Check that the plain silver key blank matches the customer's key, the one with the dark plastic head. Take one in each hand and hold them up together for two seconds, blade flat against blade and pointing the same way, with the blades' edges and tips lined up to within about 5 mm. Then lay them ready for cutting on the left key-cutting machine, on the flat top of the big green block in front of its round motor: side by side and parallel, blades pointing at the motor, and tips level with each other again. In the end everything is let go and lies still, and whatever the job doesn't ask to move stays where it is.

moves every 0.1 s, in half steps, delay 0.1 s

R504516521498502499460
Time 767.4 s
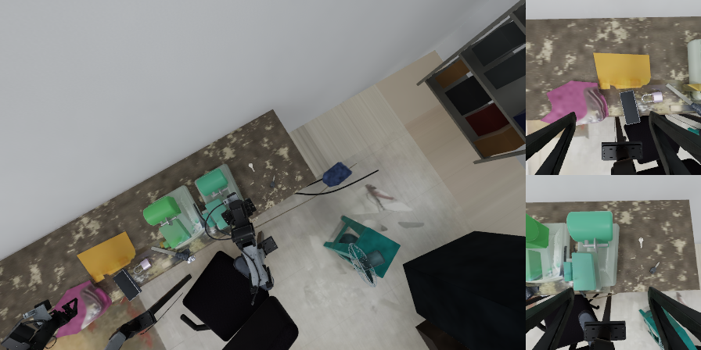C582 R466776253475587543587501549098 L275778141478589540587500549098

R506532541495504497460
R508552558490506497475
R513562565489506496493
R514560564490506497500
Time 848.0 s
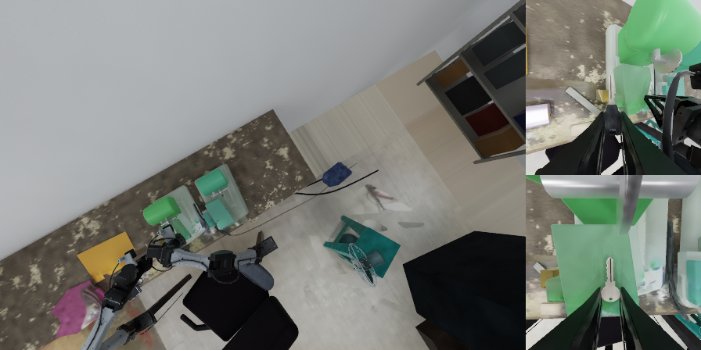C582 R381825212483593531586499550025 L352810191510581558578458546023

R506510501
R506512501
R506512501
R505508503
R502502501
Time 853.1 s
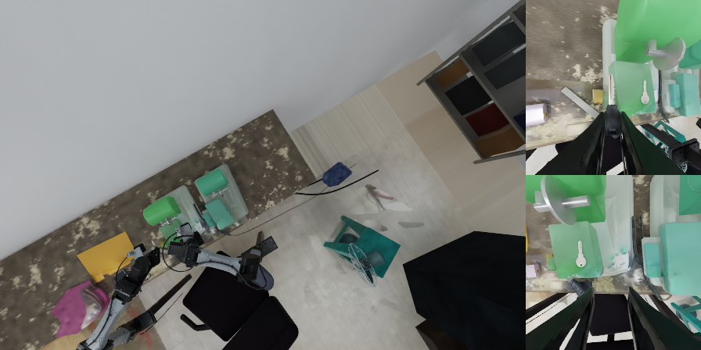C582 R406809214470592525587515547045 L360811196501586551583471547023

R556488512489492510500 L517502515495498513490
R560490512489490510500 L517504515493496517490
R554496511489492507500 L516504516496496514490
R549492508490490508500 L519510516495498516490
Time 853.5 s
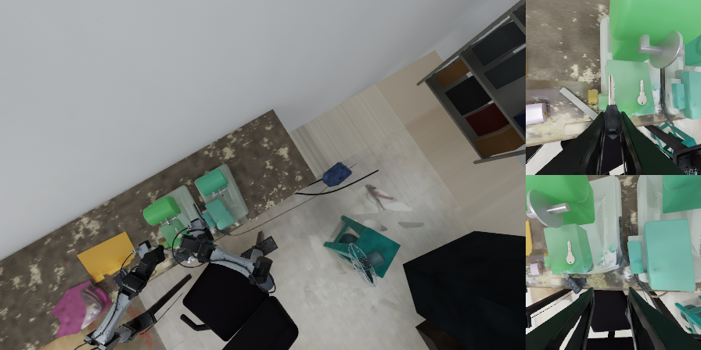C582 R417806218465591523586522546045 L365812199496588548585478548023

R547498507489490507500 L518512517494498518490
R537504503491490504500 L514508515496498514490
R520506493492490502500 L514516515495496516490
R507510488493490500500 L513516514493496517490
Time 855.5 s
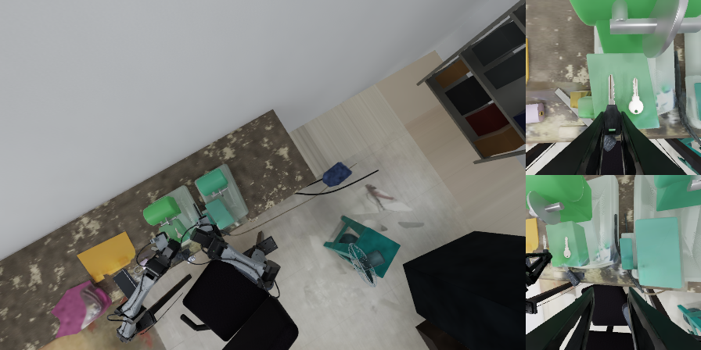C582 R424805220460590517583528548045 L374820205478590538587500550023

L495506497
L495506497
L496506495
L498506496
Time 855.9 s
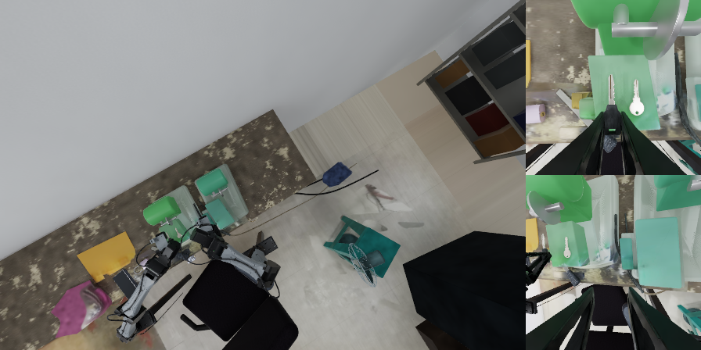C582 R424805220460590517583528548045 L374820206477589539587501550023

L498506496
hold
hold
hold
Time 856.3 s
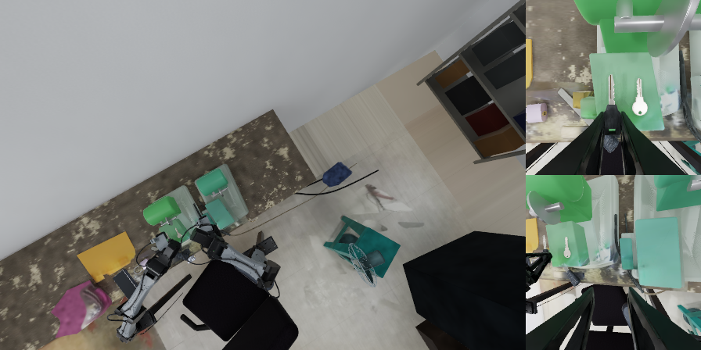C582 R424805220460590517583528548045 L373821205476590537587503550023

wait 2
L506504501
L511508502
L509516501
L507522500
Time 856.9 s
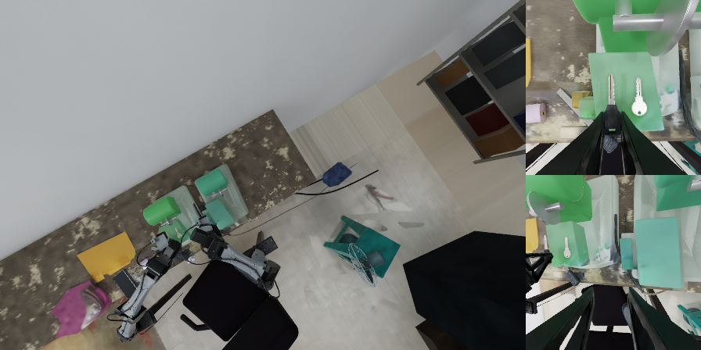C582 R424805220460590517583528548045 L374822205476589538587502550023

L502518497
L501506498
L500498500
L501494498
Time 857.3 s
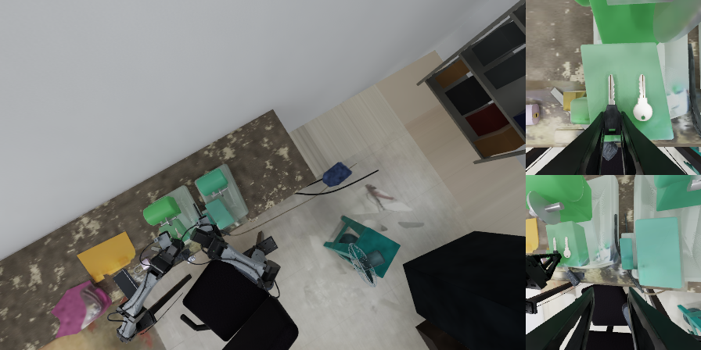C582 R424805220460590517583528548045 L374827205475590537587504550023

L500498496
L500502496
L499502497
L499502497
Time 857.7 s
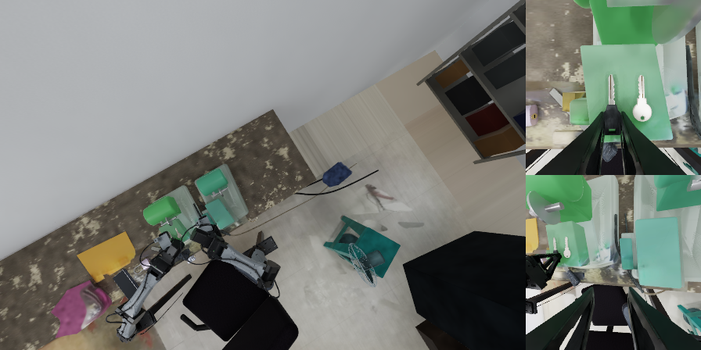C582 R424805220460590517583528548045 L374827205475589538587503550023

L500502496
L500502496
L500502496
L500502496
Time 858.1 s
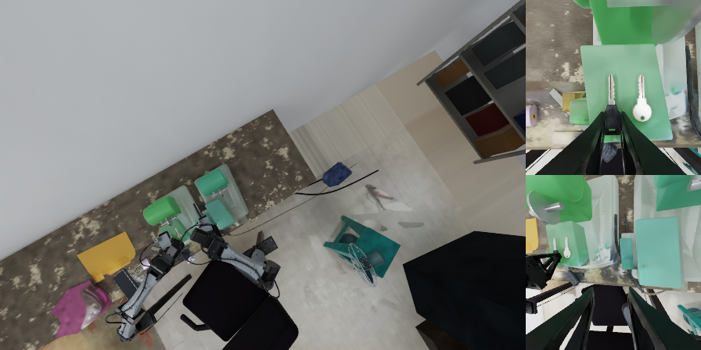C582 R424805220460590517583527548045 L374827205475589538587502550023

L500502496
L499502497
hold
hold
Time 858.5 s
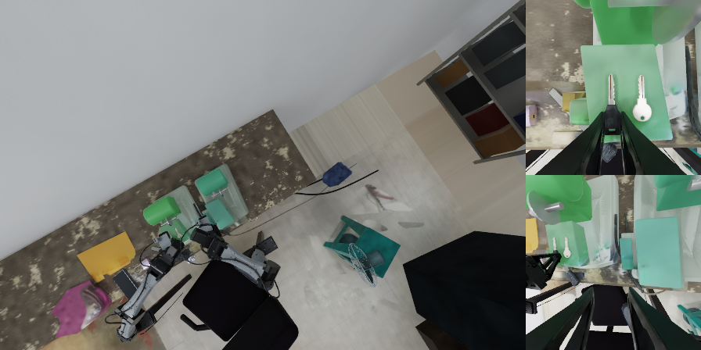C582 R424805220460590517583527548045 L374827205475589539586502550023

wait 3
L504502498498502499523
L504500498500502500523
L501500498500502500519
hold
hold
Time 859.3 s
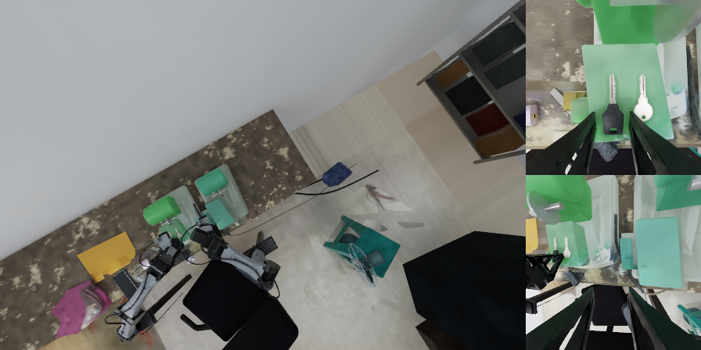C582 R424805220460590517583527548045 L374827205475589538586502550045

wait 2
L502496501
L502492501
L502482504
L502474504
L505464512
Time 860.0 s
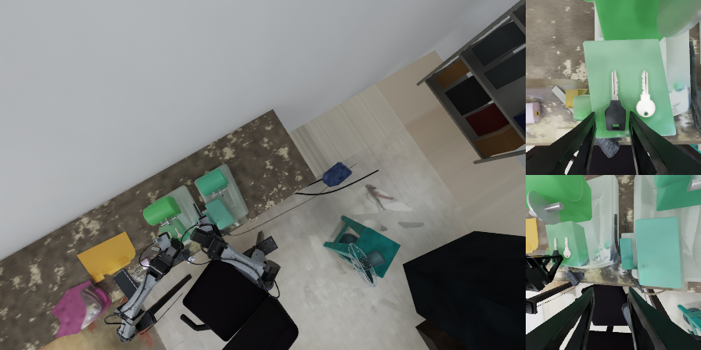C582 R424805220460590517583527548045 L374827203476590536587504550045

L505458519508500498500
L502458517509500501500
L501464514509500501500
L495466509509500501500
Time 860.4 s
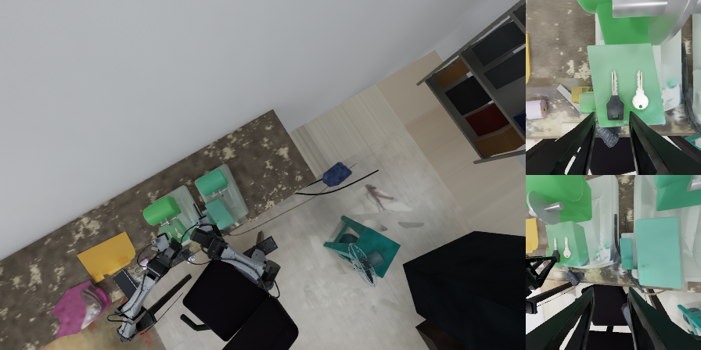C582 R424805220460590517583527548045 L374821203477591535587503549045

L492466507509498501500
L484460495509498501500
L478448490512498500500
L468432479515500495500
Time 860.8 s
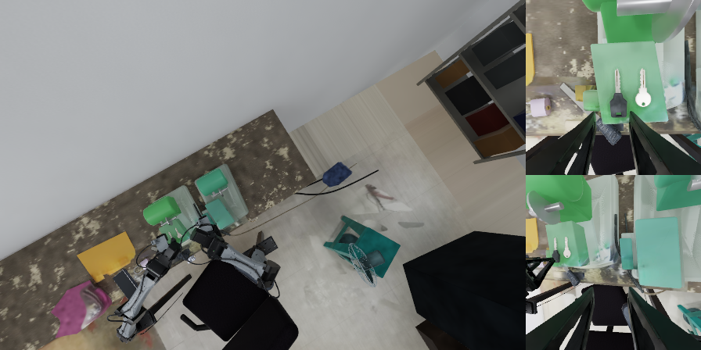C582 R424805220460590517583527548045 L373822201476591533587505549045

L462414473519500491500
L450408462520498489500
L439416458520498489500
L452438475517498491500
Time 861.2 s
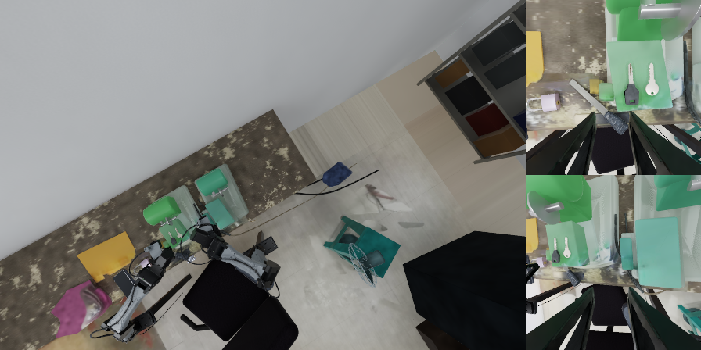C582 R424805220460590517583527548045 L368815194481591536588499548045

L452448472514498492500
L447456467515498490500
L452458467513498494500
L453448473516498493500
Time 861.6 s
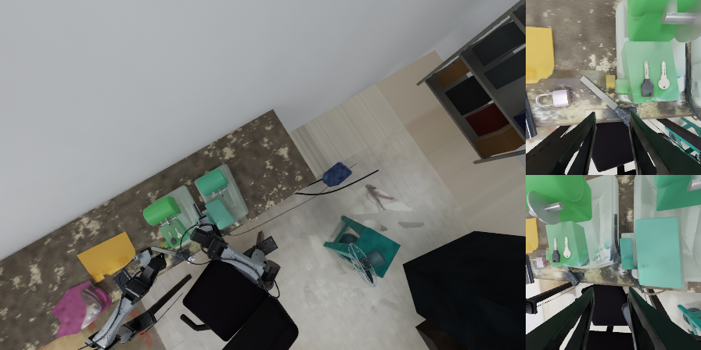C582 R424805220460590517583527548045 L361812186485591538587494549045

L459452479517498491500
L459462479514498492500
L465462484513498494500
L472464488512500495500
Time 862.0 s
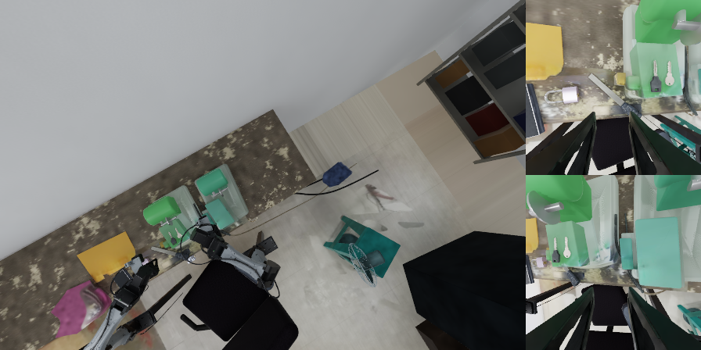C582 R424805220460590517583527548045 L355809181489591541586488549045

L476468493514500496500
L477468496513498498500
L479468497513498498500
L479468500513498498500
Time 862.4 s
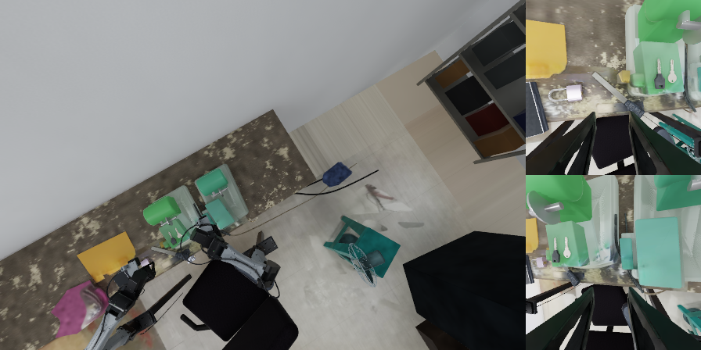C582 R424805220460590517583527548045 L352808177491590542586486548045

L478468499513498498500
L479468500513498498500
L484468504513498498500
L488470509512498500500
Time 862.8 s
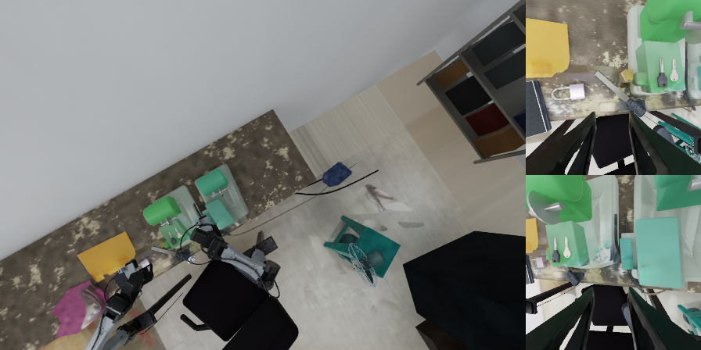C582 R424805220460590517583527548045 L350808175492590543586485548045

L489472510512496500500
L491472511512496500500
L490472513512496500500
L490470513512496500500
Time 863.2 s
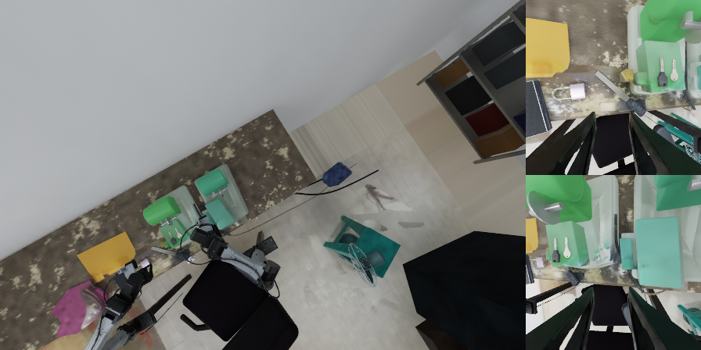C582 R424805220460590517583527548045 L350808175493590543586484548045

L489472510509496501500
L492478509508498502500
L495482509506498501500
L497482510506498501500
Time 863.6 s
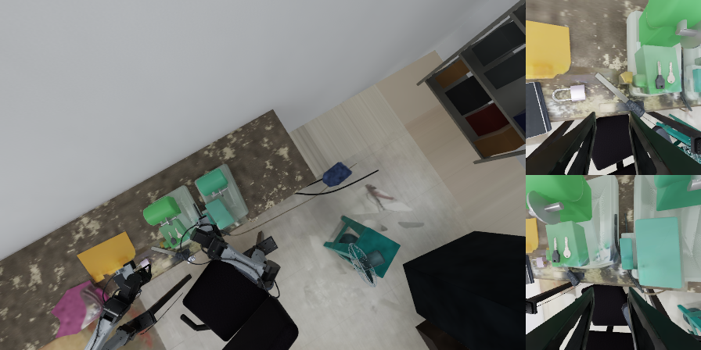C582 R424805220460590517583527548045 L349806175493589545586483548045

L498484508
L500490504
hold
hold
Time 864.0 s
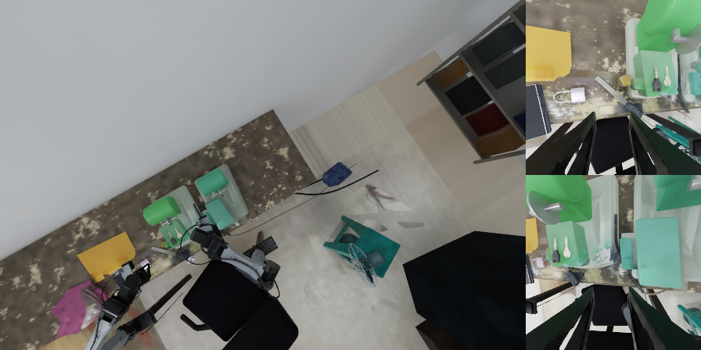C582 R424805220460590517583527548045 L348804176492588547586482549045

hold
hold
hold
hold
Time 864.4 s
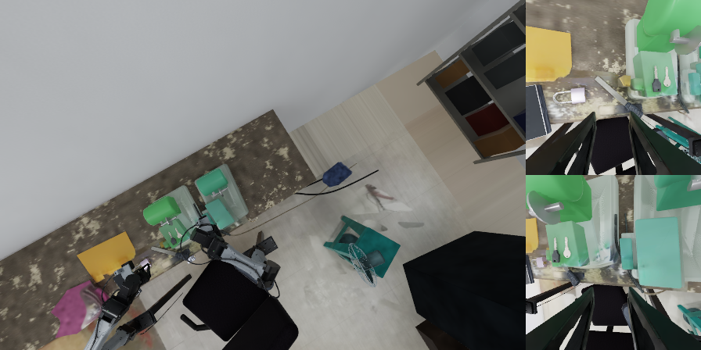C582 R424805220460590517583527548045 L348804177492588547586482549045

hold
hold
hold
hold
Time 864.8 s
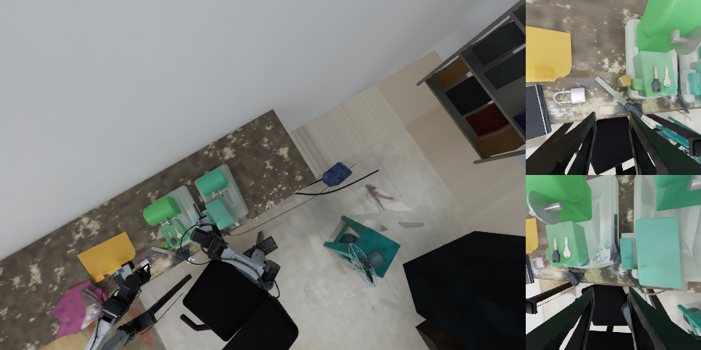C582 R424805220460590517583527548045 L348804177492588547586482549045

hold
hold
hold
hold
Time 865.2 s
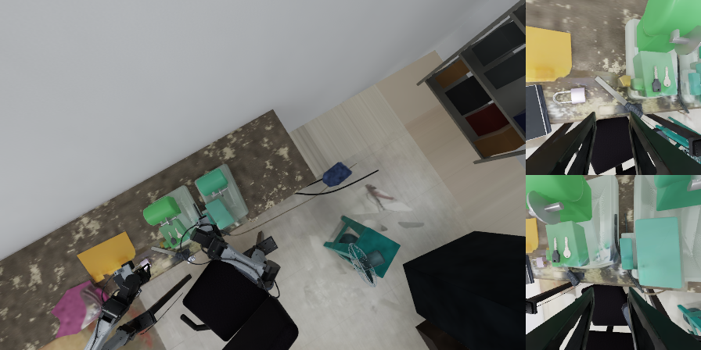C582 R424805220460590517583527548045 L348804177492588547586482549045

done
